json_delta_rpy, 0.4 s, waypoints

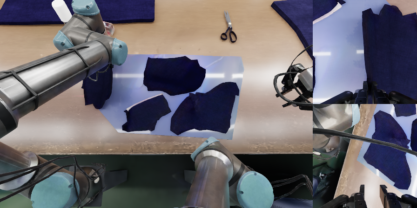R 263 -394 335, 0 0 -100, 96 28 0, 30. L 554 223 113, 0 0 -100, 3 100 0, 9. Camera 77 -2 756, 38 0 -93, -1 -100 0

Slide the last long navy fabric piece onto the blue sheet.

{"right": {"position": {"x": -0.2, "y": -0.5, "z": 0.3}}, "left": {"position": {"x": 0.0, "y": -108.1, "z": -78.8}, "rotation": {"roll": 0.0, "pitch": 0.0, "yaw": -2.6}, "grip": 0.00}}
